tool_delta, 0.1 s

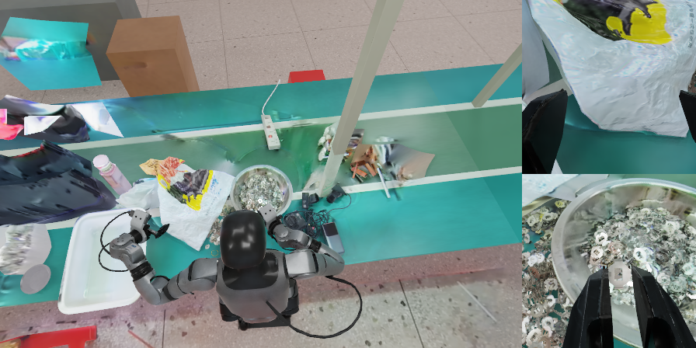R -24 1029 452, -49 42 76, 82 -7 57, 16. L -406 968 386, 37 57 73, 91 -5 -41, 80. Camera 1151, -2 85 52, 100 2 0

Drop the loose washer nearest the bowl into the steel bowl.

R508525523495499494493 L500500500
